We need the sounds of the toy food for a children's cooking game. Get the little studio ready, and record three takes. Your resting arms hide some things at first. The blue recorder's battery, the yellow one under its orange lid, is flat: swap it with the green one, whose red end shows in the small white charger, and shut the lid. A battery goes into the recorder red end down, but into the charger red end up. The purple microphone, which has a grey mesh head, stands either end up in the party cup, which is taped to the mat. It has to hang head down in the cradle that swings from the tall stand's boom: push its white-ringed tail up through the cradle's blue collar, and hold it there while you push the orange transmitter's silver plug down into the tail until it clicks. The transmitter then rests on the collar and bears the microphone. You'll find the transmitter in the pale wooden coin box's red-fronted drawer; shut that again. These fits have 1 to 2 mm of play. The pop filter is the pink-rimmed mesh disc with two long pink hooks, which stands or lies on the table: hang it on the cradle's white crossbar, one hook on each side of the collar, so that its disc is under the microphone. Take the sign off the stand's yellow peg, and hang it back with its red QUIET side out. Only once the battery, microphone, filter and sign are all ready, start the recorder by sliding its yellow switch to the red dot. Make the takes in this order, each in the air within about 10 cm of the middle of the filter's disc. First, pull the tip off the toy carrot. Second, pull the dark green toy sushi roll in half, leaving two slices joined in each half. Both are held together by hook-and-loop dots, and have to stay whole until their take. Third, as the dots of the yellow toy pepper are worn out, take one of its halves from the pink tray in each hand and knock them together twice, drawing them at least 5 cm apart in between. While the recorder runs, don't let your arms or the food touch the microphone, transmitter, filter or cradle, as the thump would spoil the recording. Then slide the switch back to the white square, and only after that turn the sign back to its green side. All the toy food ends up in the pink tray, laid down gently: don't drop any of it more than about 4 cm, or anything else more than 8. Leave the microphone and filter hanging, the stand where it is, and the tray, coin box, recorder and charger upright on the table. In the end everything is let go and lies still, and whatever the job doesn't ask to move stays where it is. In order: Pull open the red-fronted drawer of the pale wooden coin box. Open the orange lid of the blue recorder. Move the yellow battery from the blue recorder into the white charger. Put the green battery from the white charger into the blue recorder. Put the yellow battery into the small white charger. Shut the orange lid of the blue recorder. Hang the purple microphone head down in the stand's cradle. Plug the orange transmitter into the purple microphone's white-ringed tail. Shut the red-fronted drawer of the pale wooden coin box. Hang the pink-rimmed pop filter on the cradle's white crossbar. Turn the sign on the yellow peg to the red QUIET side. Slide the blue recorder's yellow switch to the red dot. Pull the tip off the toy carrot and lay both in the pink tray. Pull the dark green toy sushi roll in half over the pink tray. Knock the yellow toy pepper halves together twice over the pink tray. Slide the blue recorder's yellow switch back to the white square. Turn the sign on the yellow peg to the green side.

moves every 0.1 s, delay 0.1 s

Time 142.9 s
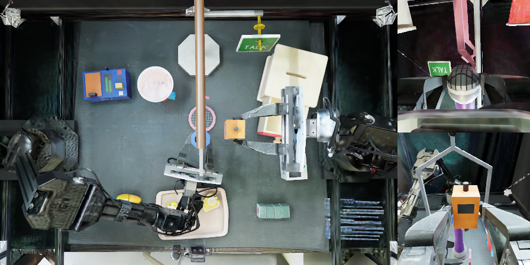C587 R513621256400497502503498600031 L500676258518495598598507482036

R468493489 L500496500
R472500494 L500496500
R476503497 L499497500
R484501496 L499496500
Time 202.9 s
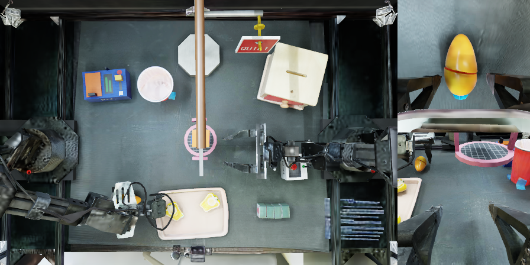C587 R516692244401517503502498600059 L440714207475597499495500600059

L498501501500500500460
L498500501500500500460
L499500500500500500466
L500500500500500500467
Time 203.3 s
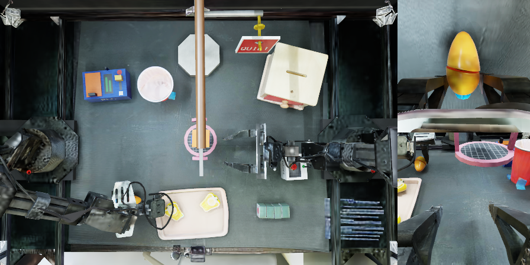C587 R516692244401517503502498600059 L439715207475597499496500600033

L500500500500500500468
hold
L500490500499500498490
L501481499498500496490
L503477499494501489490
L503479499492502484490
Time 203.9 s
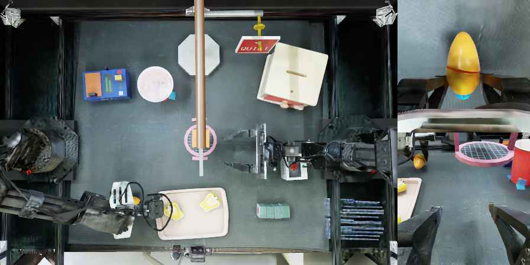C587 R516692244401517503502498600059 L439711207478597498496502600033

L506481500490502480490
L509484501490502480490
L514488503491500479490
L519491506492498479490
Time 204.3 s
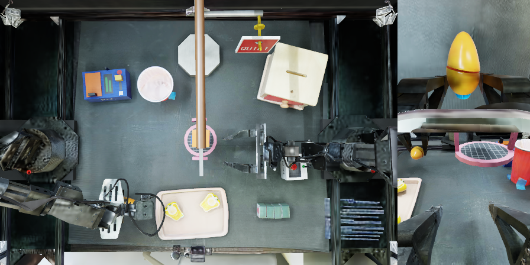C587 R516692244401517503502498600059 L440705207499599487500513599033

L525494508493497478490
L529496511493497478490
L532497513494497478490
L535497514495496478490
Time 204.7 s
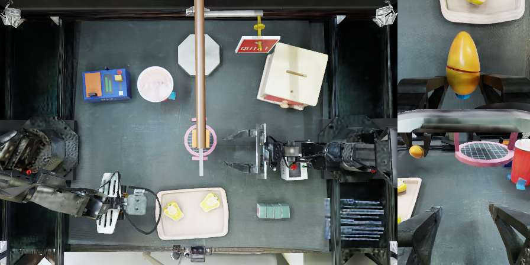C587 R516692244401517503502498600059 L447703209525594478504522598033

L536499515496496478490
L536502515498496479490
L537502517499496479490
L537501518500496478490
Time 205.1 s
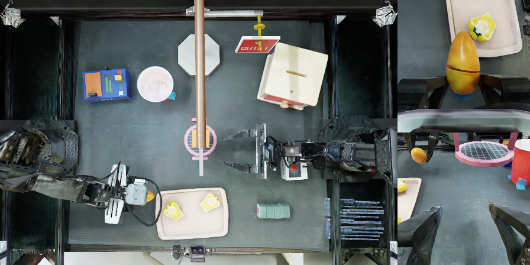C587 R516692244401517503502498600059 L458703213549584475507525597033

L537500521501496477490
L537500523502494477490
L537500527502492478490
L535501530503493479490
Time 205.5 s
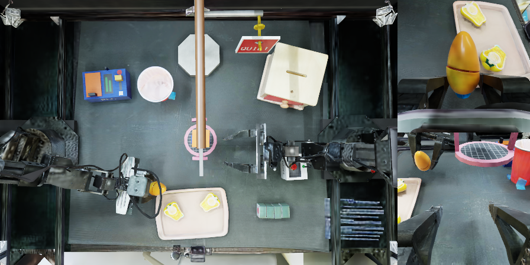C587 R516692244401517503502498600059 L470703218570568478511521597033

L534501534505493479490
L532501535506493478490
L532500535507493478490
L532498534507493478490
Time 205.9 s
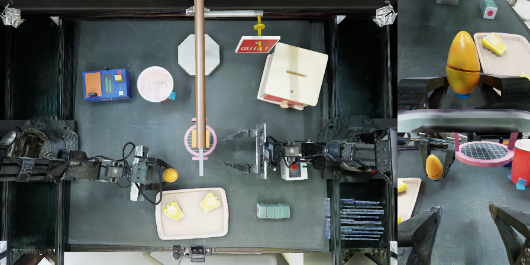C587 R516692244401517503502498600059 L481703229586548486508514599033

L523498524505495485490
L524496523505495484490
L526496524506495483490
L522495521505495486490
